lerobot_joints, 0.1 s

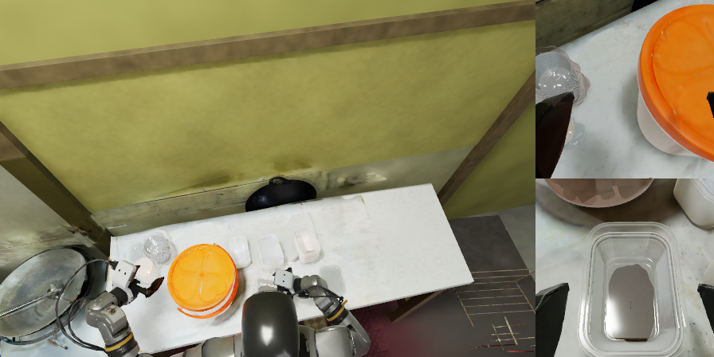R joints -11 -28 24 -28 -1 43 54, 219 -11 77, 20 75 -64, 96 -26 -1, 82. L joints 20 82 63 6 -32 53 -83, 229 346 277, 70 -42 -57, -48 -87 5, 82. Camera -100 7 1187, 57 -2 -82, -7 -100 -2
{"right_j1.pos": -11.4, "right_j2.pos": -27.6, "right_j3.pos": 24.2, "right_j4.pos": -28.1, "right_j5.pos": -0.7, "right_j6.pos": 43.0, "right_j7.pos": 54.1, "right_grip.pos": 100, "left_j1.pos": 20.1, "left_j2.pos": 81.9, "left_j3.pos": 63.1, "left_j4.pos": 6.2, "left_j5.pos": -32.0, "left_j6.pos": 52.6, "left_j7.pos": -83.5, "left_grip.pos": 100}

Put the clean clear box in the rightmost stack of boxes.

{"right_j1.pos": -11.9, "right_j2.pos": -25.7, "right_j3.pos": 26.4, "right_j4.pos": -25.4, "right_j5.pos": -2.1, "right_j6.pos": 41.9, "right_j7.pos": 52.0, "right_grip.pos": 100, "left_j1.pos": 20.1, "left_j2.pos": 81.9, "left_j3.pos": 63.1, "left_j4.pos": 6.2, "left_j5.pos": -32.0, "left_j6.pos": 52.6, "left_j7.pos": -83.5, "left_grip.pos": 100}
